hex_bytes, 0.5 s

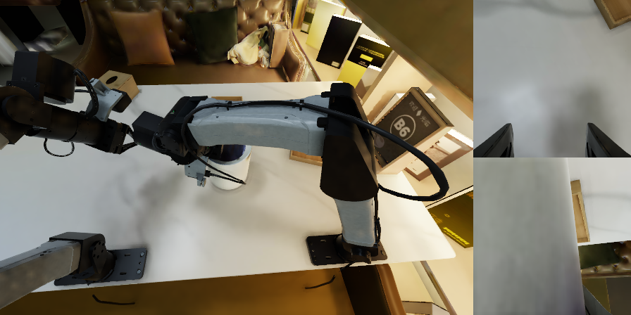R -62 415 356, 16 67 73, -97 -2 23, 26. L -269 374 320, 22 83 52, 93 -2 -37, 52. Camera 559, 2 82 58, 100 -2 0

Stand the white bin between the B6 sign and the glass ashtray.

7BC7F77C380A80B811FFF800800800800800800798
